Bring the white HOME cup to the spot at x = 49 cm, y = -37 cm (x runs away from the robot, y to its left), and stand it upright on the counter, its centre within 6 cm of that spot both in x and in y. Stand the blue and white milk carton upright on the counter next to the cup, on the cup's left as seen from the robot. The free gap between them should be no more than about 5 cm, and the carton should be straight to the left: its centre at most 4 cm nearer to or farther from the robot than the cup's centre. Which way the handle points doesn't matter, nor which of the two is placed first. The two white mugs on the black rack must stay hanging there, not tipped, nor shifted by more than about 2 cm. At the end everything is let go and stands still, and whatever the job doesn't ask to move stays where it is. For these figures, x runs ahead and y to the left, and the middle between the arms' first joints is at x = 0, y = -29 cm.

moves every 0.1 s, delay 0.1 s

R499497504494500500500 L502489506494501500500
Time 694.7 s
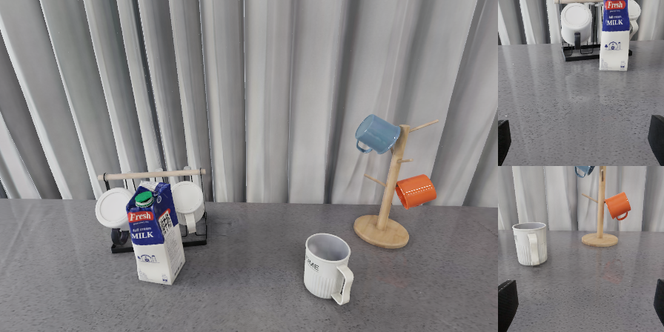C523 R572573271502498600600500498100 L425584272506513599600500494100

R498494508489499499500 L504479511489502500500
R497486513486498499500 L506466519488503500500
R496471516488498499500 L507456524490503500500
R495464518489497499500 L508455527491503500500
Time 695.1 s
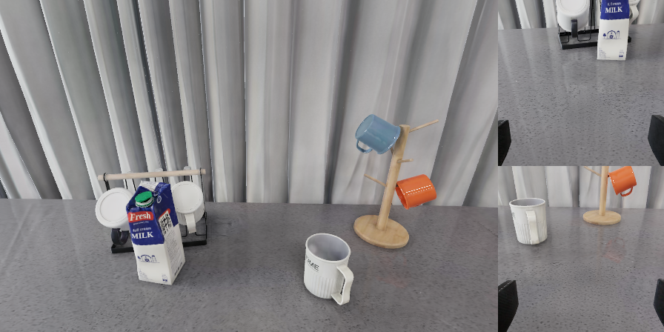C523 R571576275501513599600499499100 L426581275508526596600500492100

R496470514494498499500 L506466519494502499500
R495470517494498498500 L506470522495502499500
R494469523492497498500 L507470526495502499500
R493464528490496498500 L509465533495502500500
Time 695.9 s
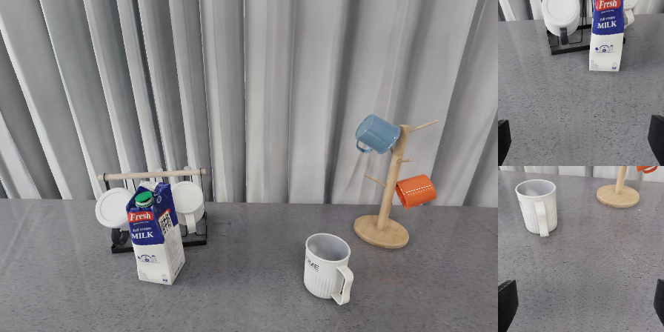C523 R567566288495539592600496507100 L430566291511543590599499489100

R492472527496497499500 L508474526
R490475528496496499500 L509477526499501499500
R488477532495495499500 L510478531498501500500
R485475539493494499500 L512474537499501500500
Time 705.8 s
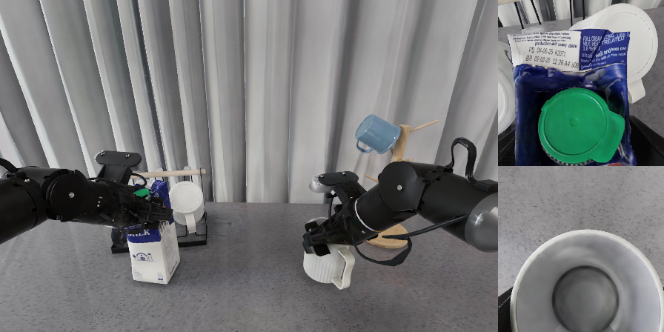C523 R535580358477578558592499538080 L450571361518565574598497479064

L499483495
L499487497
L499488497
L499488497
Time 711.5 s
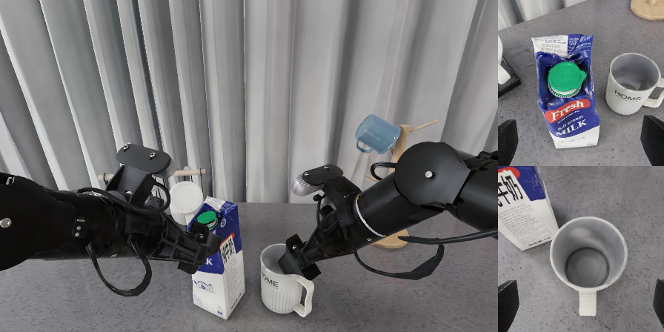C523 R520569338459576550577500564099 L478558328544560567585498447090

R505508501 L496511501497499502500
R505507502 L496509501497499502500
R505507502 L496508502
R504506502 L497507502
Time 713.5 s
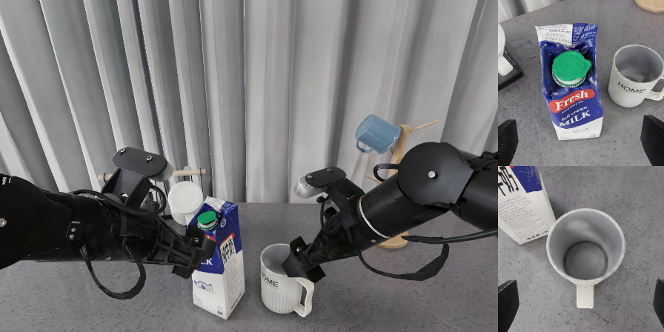C523 R521571338460578548577500564099 L477560328542563566585498448090

hold
hold
hold
hold
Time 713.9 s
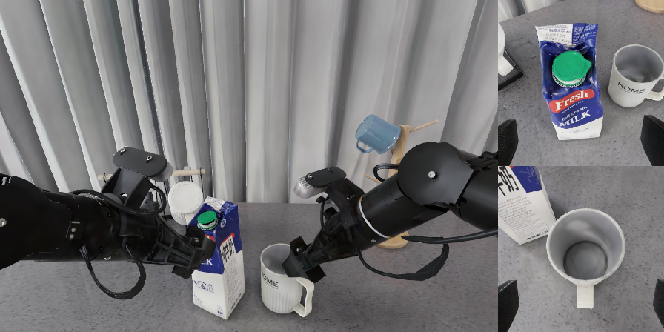C523 R521571338460578548577500564099 L477560328542563566585498448090

done
